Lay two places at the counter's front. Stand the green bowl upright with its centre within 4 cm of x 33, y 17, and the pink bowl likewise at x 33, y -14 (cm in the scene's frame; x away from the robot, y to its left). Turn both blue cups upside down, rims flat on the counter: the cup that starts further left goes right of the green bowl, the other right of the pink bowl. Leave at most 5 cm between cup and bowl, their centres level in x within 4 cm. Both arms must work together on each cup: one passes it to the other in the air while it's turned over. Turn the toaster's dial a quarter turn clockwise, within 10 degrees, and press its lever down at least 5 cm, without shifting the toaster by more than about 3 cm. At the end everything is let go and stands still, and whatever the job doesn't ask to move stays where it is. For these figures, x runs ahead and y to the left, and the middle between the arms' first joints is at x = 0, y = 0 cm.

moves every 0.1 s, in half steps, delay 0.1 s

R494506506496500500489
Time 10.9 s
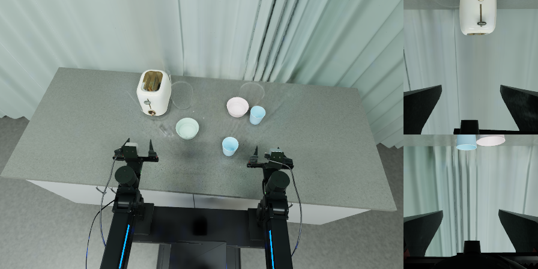C561 R570708349506516599400499506083 L442703354501506600400500501084

R489512513494500500489
R471522523486498499464
R455526532480498499470
R459520532484500499482
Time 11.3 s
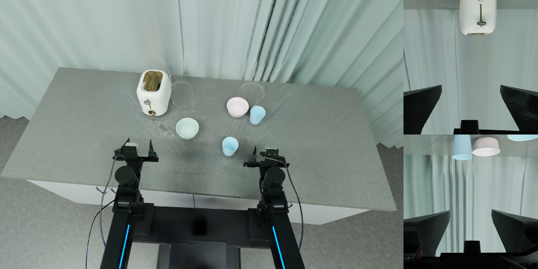C561 R564715353503528596400502502046 L442703354501506600400500501084

R459514532488504501494
R451520532484504501500
R443524533482502501500
R463514524490504502500
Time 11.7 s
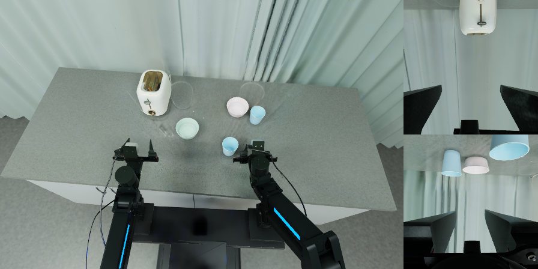C561 R556719357503539592400504501041 L442703354501506600400500501084

R463518522486502503500
R453526526478502501500
R453526522478502499500
R459530518472502497500
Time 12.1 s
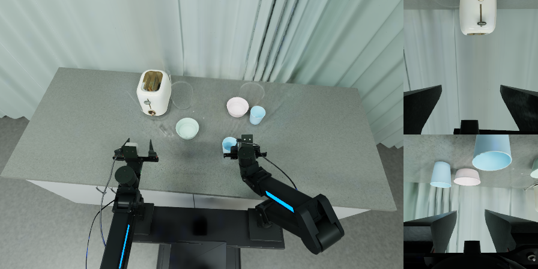C561 R547724362502550587400505500041 L442703354501506600400500501084

R457534518466504498500
R457536514460504496500
R460538510458504496500
R468534505456504496500
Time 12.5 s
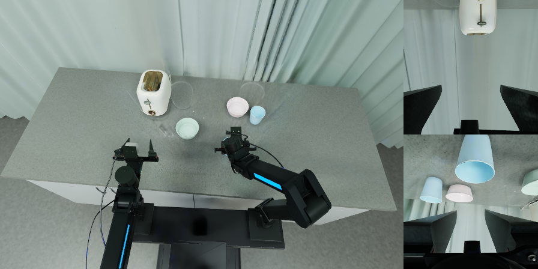C561 R539728367505567574400507500041 L442703354501506600400500501084

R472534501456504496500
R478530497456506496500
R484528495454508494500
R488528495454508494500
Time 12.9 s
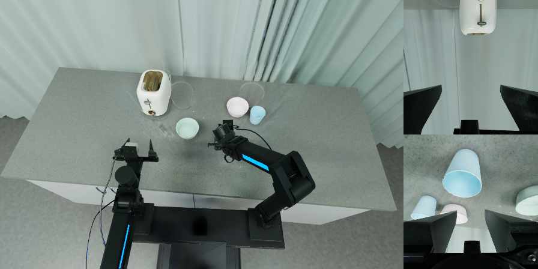C561 R532733369508585552400510500041 L442703354501506600400500501084

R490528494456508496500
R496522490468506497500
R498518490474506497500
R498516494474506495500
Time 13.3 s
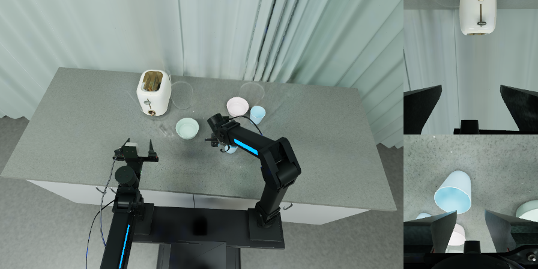C561 R530736369511593534401511501041 L442703354501506600400500501084

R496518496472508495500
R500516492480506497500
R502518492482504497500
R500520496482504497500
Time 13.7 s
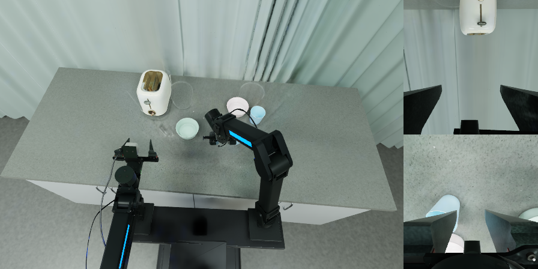C561 R529738370513597522401512502041 L442703354501506600400500501084

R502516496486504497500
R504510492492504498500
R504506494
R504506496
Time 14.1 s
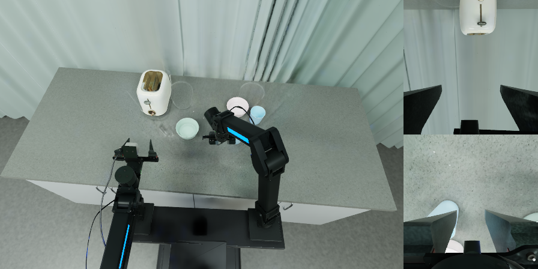C561 R528739370513598516401513503041 L442703354501506600400500501084

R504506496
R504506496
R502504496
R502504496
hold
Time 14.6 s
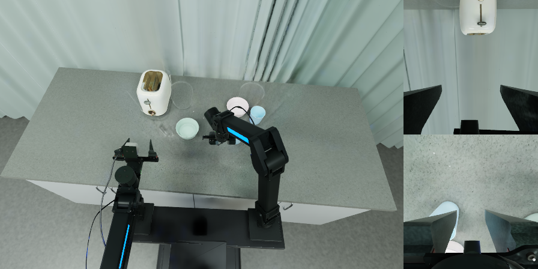C561 R529739370513598515401513504041 L442703354501506600400500501084

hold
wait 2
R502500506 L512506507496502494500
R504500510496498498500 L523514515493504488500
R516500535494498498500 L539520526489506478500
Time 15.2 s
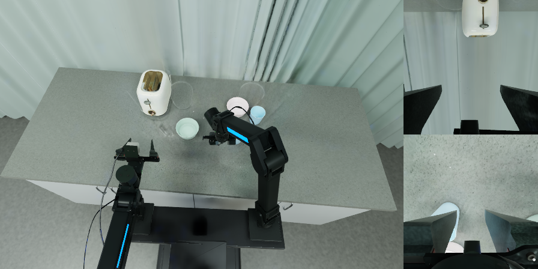C561 R529740370514598514401514504041 L444705354503509600400501503084

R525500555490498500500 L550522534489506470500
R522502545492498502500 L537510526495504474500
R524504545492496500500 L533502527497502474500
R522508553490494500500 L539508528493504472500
